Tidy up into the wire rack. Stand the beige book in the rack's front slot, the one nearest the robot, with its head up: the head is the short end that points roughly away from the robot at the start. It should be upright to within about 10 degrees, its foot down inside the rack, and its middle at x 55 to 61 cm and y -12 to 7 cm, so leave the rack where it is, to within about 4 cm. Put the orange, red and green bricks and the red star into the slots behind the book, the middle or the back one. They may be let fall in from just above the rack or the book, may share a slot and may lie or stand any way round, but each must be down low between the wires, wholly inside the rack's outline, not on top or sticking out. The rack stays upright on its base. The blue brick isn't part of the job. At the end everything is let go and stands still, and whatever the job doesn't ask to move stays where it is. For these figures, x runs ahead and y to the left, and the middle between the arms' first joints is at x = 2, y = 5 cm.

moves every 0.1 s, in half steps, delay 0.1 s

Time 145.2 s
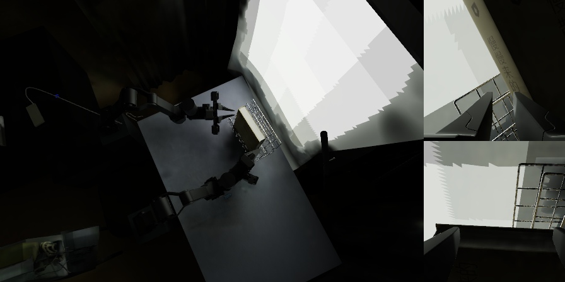C574 R547754310572496569504600501070 L522758355599484495502545411017

R466438446500508500512 L438436505500498500540
R464432444500508500506 L435432504500498500530
R470444453500508502508 L447444503500500500539
R478456462 L460456502500500500519
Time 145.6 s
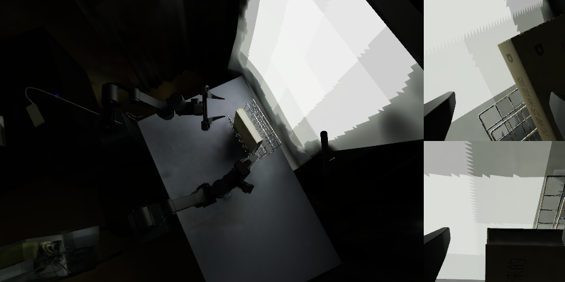C574 R541741300576496565504600501083 L511745356598483496504545411073

R488478480 L480480500498500500508
R496492493 L492492500
hold
hold
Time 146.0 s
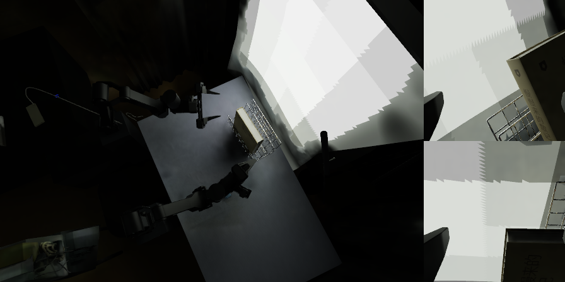C574 R539736296577497564504600501084 L507741356598483496504544410085

hold
hold
hold
hold
